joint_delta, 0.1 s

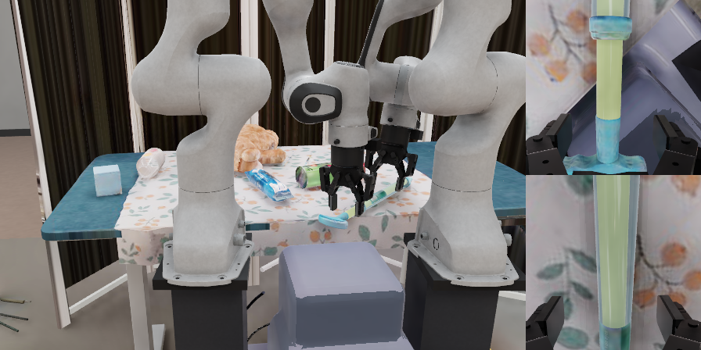R joints 23 6 -14 -158 27 151 -22, 326 -183 40, -20 17 -97, -63 -78 0, 65. L joints 2 8 -56 -165 33 169 -92, 157 -53 40, 0 -2 -100, -62 -78 1, 58. Camera -906 119 458, 95 2 -30, 2 -100 -1

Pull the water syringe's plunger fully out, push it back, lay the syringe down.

R502520508502522515483500 L427522583508574496439500
